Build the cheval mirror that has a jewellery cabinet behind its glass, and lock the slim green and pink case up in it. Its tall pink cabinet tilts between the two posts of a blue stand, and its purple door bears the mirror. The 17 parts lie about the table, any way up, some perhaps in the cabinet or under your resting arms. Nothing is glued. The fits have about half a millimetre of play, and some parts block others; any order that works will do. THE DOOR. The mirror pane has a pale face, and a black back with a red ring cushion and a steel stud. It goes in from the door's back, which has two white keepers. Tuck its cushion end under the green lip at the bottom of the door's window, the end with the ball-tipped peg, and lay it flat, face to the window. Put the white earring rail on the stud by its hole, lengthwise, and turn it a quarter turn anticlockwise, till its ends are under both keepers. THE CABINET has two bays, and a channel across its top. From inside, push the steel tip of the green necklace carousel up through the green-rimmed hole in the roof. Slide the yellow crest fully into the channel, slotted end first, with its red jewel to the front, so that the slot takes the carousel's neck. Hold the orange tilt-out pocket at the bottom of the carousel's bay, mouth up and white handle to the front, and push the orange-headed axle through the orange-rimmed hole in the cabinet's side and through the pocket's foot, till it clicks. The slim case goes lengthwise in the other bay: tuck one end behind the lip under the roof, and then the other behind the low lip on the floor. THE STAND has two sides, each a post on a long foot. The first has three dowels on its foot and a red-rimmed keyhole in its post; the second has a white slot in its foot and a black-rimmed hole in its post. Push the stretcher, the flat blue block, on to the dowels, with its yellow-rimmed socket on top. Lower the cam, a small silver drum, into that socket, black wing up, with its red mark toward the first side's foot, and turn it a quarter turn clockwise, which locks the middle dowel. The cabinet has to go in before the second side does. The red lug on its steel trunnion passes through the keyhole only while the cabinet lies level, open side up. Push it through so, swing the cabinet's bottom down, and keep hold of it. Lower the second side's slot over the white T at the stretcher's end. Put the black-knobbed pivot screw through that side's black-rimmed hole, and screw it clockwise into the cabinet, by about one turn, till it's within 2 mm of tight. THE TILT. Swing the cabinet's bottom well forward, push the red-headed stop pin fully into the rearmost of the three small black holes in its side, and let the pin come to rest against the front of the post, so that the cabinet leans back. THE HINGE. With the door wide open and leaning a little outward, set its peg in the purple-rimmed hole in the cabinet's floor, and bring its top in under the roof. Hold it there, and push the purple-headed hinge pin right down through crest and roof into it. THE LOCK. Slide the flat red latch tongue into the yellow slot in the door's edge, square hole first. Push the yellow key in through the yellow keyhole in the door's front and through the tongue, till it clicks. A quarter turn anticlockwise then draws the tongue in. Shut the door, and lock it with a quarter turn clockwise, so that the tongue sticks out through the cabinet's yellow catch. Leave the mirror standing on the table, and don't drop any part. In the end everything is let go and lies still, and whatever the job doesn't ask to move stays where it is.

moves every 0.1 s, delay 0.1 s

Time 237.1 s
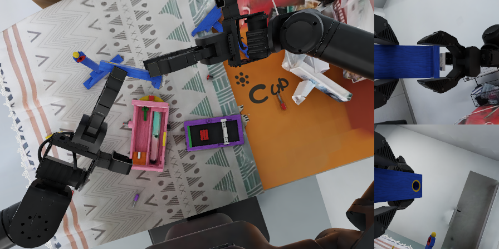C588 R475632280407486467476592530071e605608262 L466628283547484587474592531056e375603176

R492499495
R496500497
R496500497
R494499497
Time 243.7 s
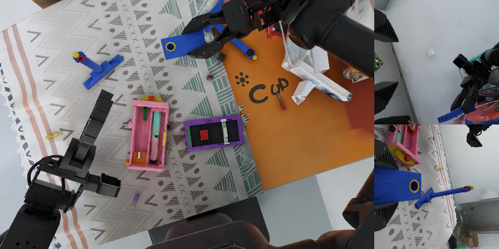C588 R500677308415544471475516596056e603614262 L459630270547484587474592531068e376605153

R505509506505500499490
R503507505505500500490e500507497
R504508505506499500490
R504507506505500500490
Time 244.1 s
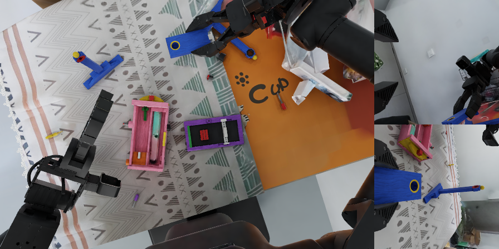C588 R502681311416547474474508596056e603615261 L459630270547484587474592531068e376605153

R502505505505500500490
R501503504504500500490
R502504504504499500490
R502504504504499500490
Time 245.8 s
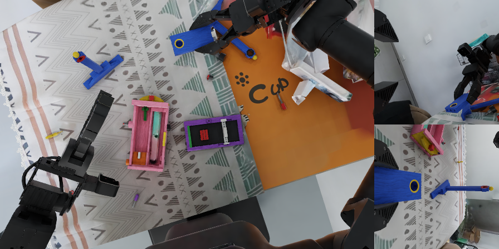C588 R504685313417550477474500596056e602617261 L457637272543504590462591515067e376605151

L491510510488495512493
L492512510487495513495
L492511510488496513494
L492511510488496512500
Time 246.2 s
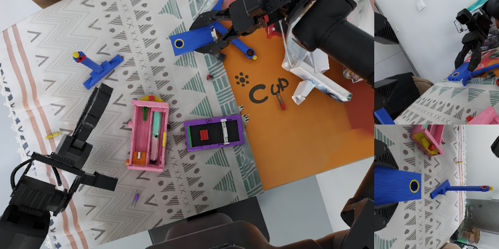C588 R504685313417550477474500596056e602617261 L453644275534529590445583493059e376602157

L491512511487495512494
L491511512488495513500
L490511512488496513494
L490512511487496513500
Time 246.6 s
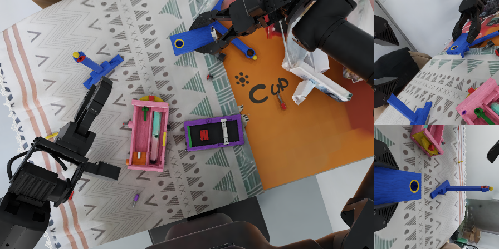C588 R504685313417550477474500596056e602617261 L449651279520552583433569473053e375598170

L489511512487495513494e505490540
L490511512488495513500e507492541
L491513512487495512494
L491514511487495512500
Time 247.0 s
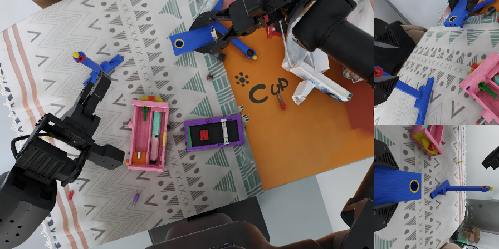C588 R504685313417550477474500596056e602617261 L445658282503571570424547456047e378592187

L489511513488495513495
L489512512487495513500
L490511512488495512494
L492509510491496510495
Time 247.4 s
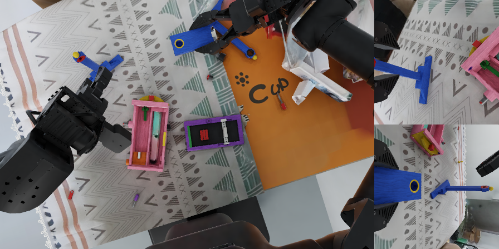C588 R504685313417550477474500596056e602617261 L441664285485582555421523443042e384587203

L493507508492497508500
L496504505495498504500
L496502505497498503500e506503509
L496504503496498504500e507503510
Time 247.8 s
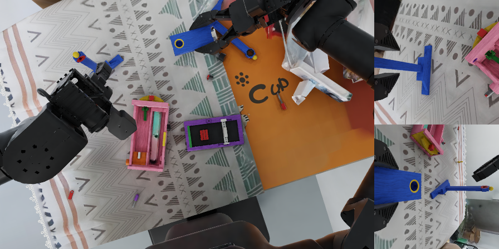C588 R504685313417550477474500596056e602617261 L439666287477585547421512439039e389585211

L497505504496498504500
L497504504496498504500
L497504503495498504500
L496505503495498505500
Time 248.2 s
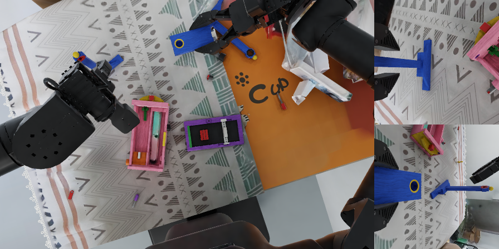C588 R504685313417550477474500596056e602617261 L438669288471586541422504437039e392586215

L497502502497499503500
hold
hold
hold
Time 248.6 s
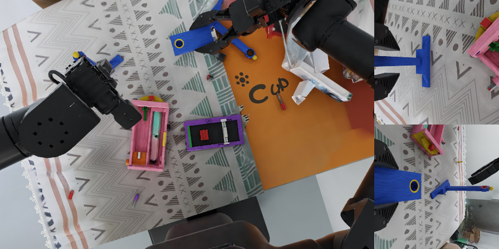C588 R504685313417550477474500596056e602617261 L437669289468587538423500436039e395586217

hold
L495511506
L491522512
L491525510
L493520508500499500500
L495515507
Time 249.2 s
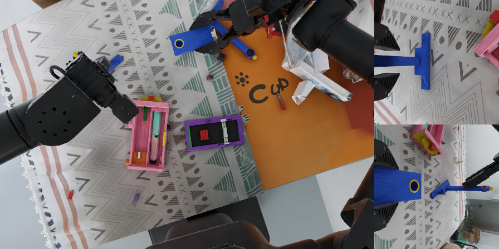C588 R504685313417550477474500596056e602617261 L434677293468586539423500436039e395589219

L496514505
L498508503
L500504501
L501501501501501500461
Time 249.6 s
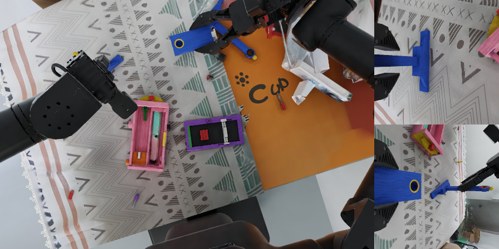C588 R504685313417550477474500596056e602617261 L433680295468586538424500435039e396590219

L501501500500501500461
L501501499500500500472
L501501499500500500481
L501501499500500500480
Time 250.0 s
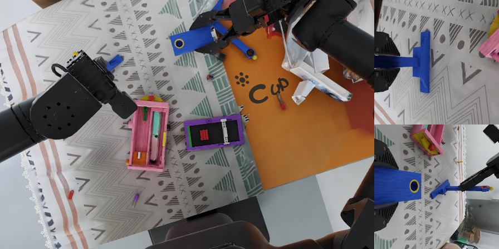C588 R504685313417550477474500596056e602617261 L433680295468586539423501436020e396590219

L501501499500500500480
L501492499
L501484499
L501476502
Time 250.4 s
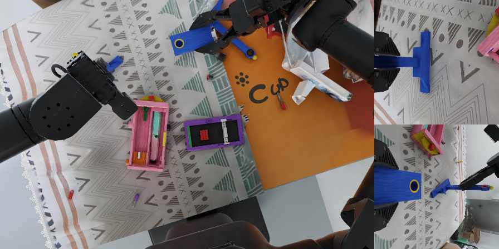C588 R504685313417550477474500596056e602617261 L433678294468587538423500436020e395589219

L501475503
L501485502
L501494502e498503499
Le499505499
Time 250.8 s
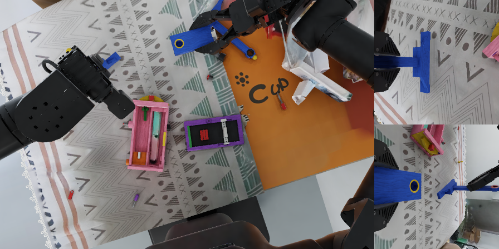C588 R504685313417550477474500596056e602617261 L433672294468586539423500436020e395587218

hold
hold
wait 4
L503500501500509500490
L506500502500517500490
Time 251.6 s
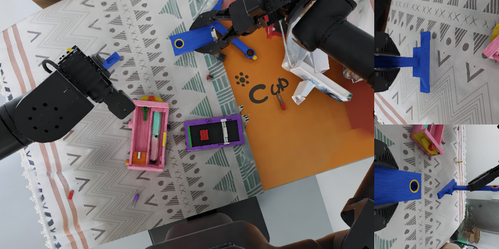C588 R504685313417550477474500596056e602617261 L434672295470586541420501440020e394587217

L507499502500519500490
L507499502500519500490
L507499503500519500490
L506499503500519500490
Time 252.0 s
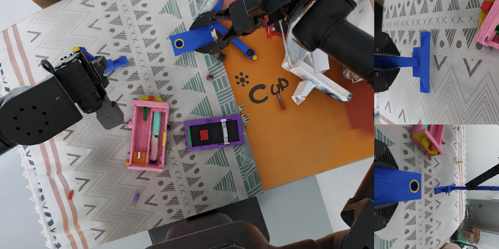C588 R504685313417550477474500596056e602617261 L437672296483586547406501465020e392585214

L506499502500519500490
L506500502500519501490
L506500502500519501490e498501497
L507499502500519500490e498501497
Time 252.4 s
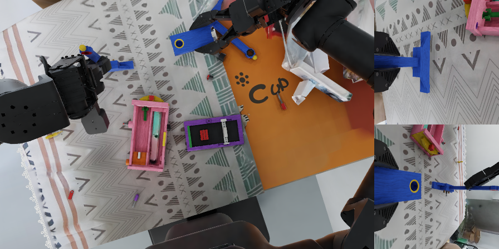C588 R504685313417550477474500596056e602617261 L440672296496586550400499494020e391583213

L508499503500519499490
L508499502500519500490
L507498503500519500490
L508499502500519500490
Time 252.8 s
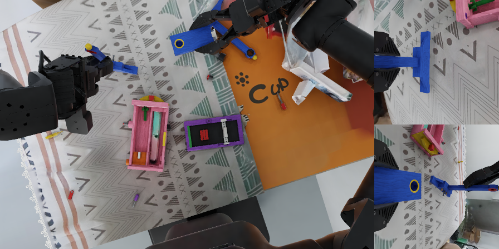C588 R504685313417550477474500596056e602617261 L444672297512586549403500523020e391582212

L508499502500519500490
L509499502500519499490
L508498502500519500490
L508498502500519500490
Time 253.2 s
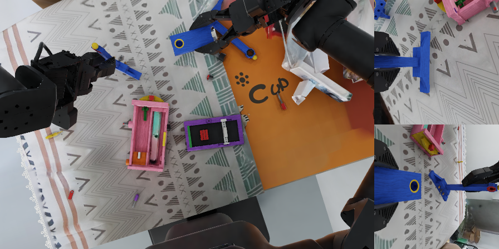C588 R504685313417550477474500596056e602617261 L447673298525586544413500550020e392581213

L509498502500519500490e502502503
L508499502500519500490e502503503
L511500501499519499490
L510500500499519499490
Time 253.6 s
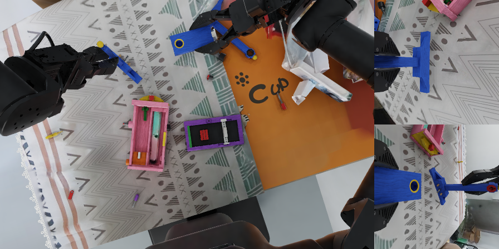C588 R504685313417550477474500596056e602617261 L450672299537586535431500573020e393581215

L508501500500519500490
L508501501500519500490
L509502500500519500490
L507503501500519500490
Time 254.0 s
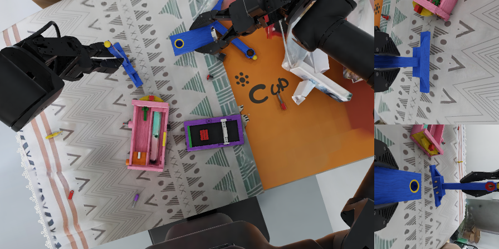C588 R504685313417550477474500596056e602617261 L454672299545586523455500589020e395581217

L505508500499515500490
L504512500499509500490
L503512498499507500490
L503509498499506500490
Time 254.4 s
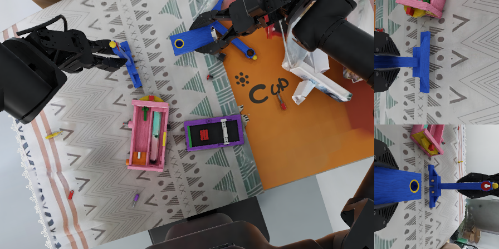C588 R504685313417550477474500596056e602617261 L456676300548586515471500596020e397582219

L501506499499503500490
L501505499
L501506498
L501508498
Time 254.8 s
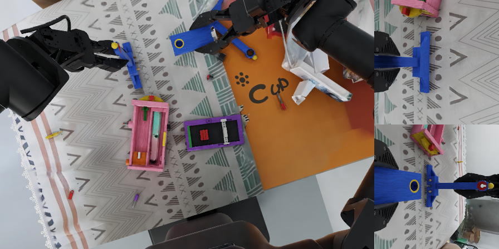C588 R504685313417550477474500596056e602617261 L456678300549586513473500596020e398584220

L501508499
L501505499
L501502499500500500514e498505499
L500501499500500500512e498504499
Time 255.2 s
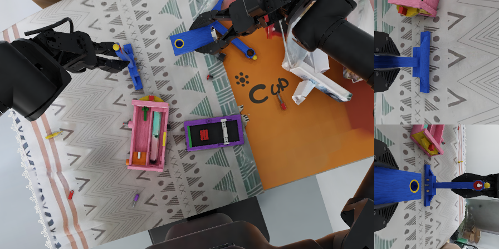C588 R504685313417550477474500596056e602617261 L455680300548587513473500596020e397585220

L502501498500500499511
L501501498
L501501498
L501501498
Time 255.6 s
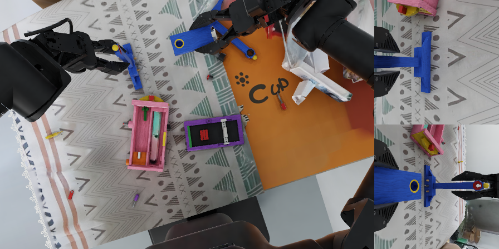C588 R504685313417550477474500596056e602617261 L456679300549586514473500596031e397586220

L501501498
L501501499
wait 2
L501501499499501500468
L501501499499501500468
L500501499500500500478
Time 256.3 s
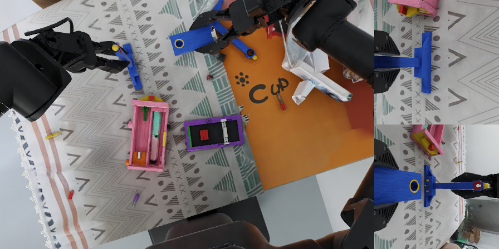C588 R504685313417550477474500596056e602617261 L456679300549586513473500596020e397586220

L500501498500500500480
L500501498500500500480
L500501499499500500480
hold
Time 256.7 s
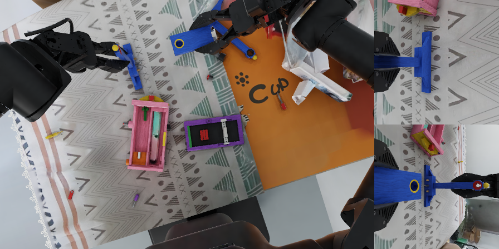C588 R504685313417550477474500596056e602617261 L456679300549586514473500596020e397586220

hold
L500501498
L500501498
L500501498
L500501498
L500501498
L500501498
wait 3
R487507496
R474514492
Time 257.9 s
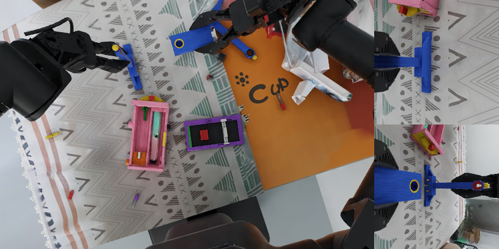C588 R503685314416550478474499597056e601618261 L456679300549586513473500596020e397586220

R475514489
R476514489
R474515491
R476514490
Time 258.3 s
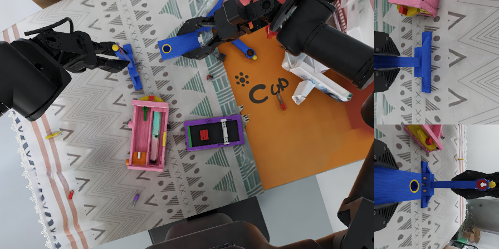C588 R492691310416550478474499597056e596621263 L456679300549586513473500596020e397586220

R482514493
R486514496
R487512495
R490509496
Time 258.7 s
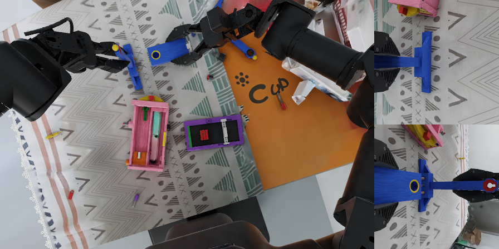C588 R485696307417550477474500596056e592624264 L456679300549586513473500596020e397586220

R494506498e496508498
R497506498e496508497
R497506499
R497506500
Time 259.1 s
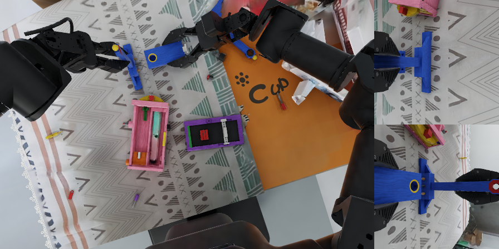C588 R483699306417550477473500596056e590627263 L456679300549586513473500596020e397586220

R497505500
R497505500
R497506500
R497505500
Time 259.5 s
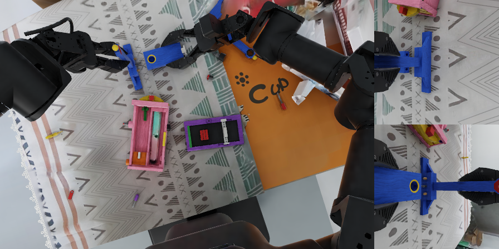C588 R482701306417550477473500596056e588628263 L456679300549586513473500596020e397586220

R499502500
hold
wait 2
R498500500
R496501499
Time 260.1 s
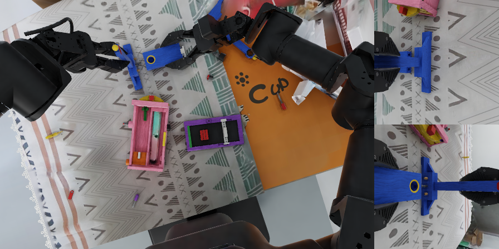C588 R482702306417550477474500596056e587629263 L456679300549586513473500596020e397586220

R495501498
R494502497
R497502498
R498502498
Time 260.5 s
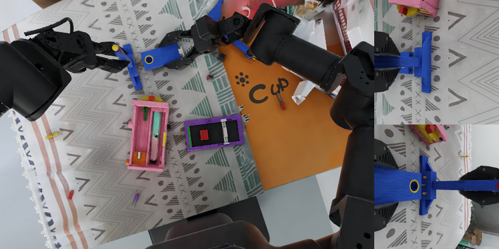C588 R480702306416550477474500596056e586629263 L456679300549586513473500596020e397586220

hold
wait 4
R500501499499499500490
hold
hold
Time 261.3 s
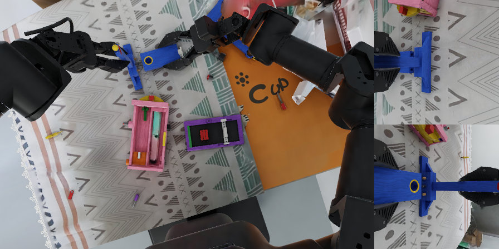C588 R480702306417550476473500596056e586629264 L456679300549586513473500596020e397586220

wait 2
R498501499
R497501498
R495501498
R495501497
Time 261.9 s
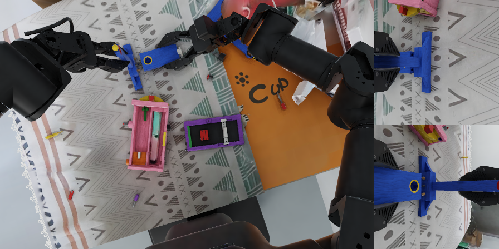C588 R479702306417550476473500596056e585629264 L456679300549586513473500596020e397586220

R496501497
R496501497
R496501497
R496501497
R496501497
R497501497
R497501497
R497501497
R497501497
R497501497
R497501497
R497501497
R497501497
R498501497
R499502497500501501490
R501502497
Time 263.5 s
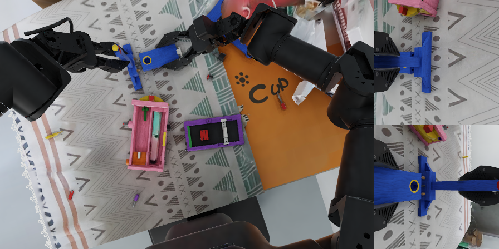C588 R479702306416550477473500596056e585630264 L456679300549586513473501596020e397585220

R503502497
R501502497
R499502497
R498502497
R496502496
R497502496
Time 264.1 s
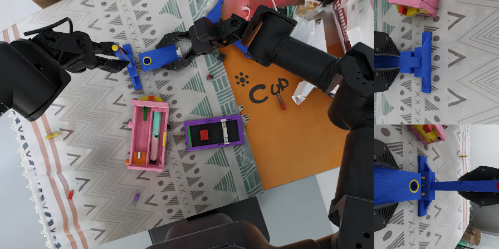C588 R478702305416549477474500597056e586630263 L456679300549586513473501596020e397585220

R497502497
R497502497
R497502497
R497502497
R497502497
R497502497
R497502497
R497502497
R497502497
R497502497
R497502497
R497502497
R496502496
R495502496
R495503496
R495503496
R495502496
R496502496
R496502496
R496502496
R496502496
R496502496
R496502496
R496502496
R496502496
R496502496
R496502496
R499502497
R501502498
R504502498
R506502499
R509503500
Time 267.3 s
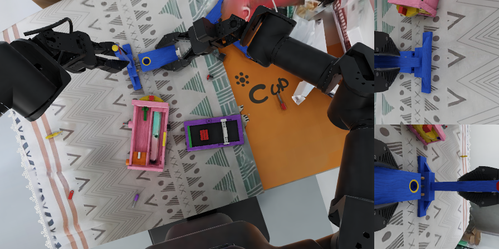C588 R478702305416549477474500597056e586630263 L456679300549586513473501596020e397585220

R508503500
R506503501
R505503501
R505503501
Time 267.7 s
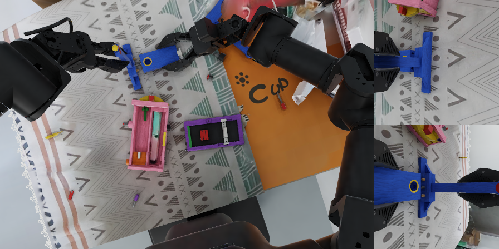C588 R479702305416548477473500596056e586630263 L456679300549586513473501596020e397585220

R505503501
R505503501
R504503501
R504503501
R503502501
R503502501
R502502501
R502502500
R502502500
R502502501
R501502500
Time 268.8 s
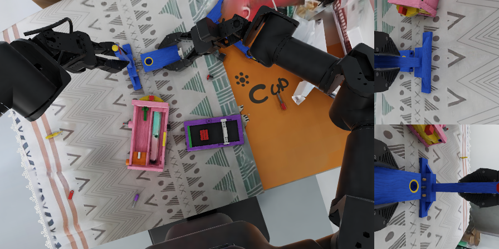C588 R480702305416549477474500596056e586630263 L456679300549586513473501596020e397585220

R501502500
R501502500
R501502500
R501502500
R501502500
R500503501499500501490
R499503502498500502490
R499504502
R499504501
R499503500
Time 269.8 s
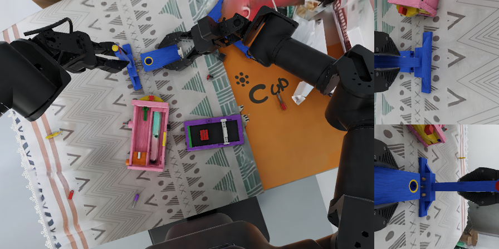C588 R480702305415546476473501596056e585631263 L456679300549586513473501596020e397585220

R499502500
R499502500
R499502500
R499502500
R499502500
R499502500
R499502500
R499502500
R499502500
R499502500
R498503500
R497503500500501499490
R498503500
R499502499
R499502499
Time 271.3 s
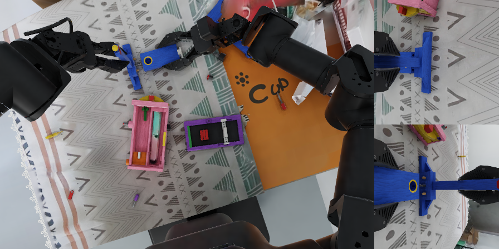C588 R479703306415547477474501597056e585631263 L456679300549586513473501596020e397585220

R499502499
R499502498
R499502498
R499502499
R499502499
R499502498
R499502499
R499502499
R499502499
R499502499
R499501498
R498501497
R498501497
R498501497
R498501497
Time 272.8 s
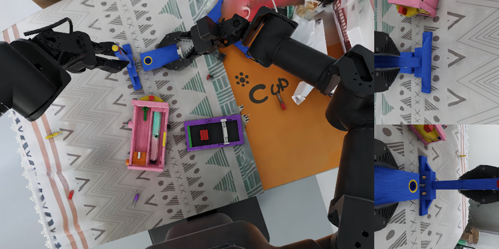C588 R479703306415547477475501597056e585631263 L456679300549586513473501596020e397585220

R498501497
R498501497
R498501497
R498501497
R498501497
R498501497
R498501497
R498501497
R498501497
R498501497
R498501497
R498501496
R498501496
R498501496
R498501496
R498501496
R498501497
R498501497
R498501497
R498501497
R498501497
R498501497
R498501497
R498501497
R498501497
R496500496
R494500495
R492500495500498499490
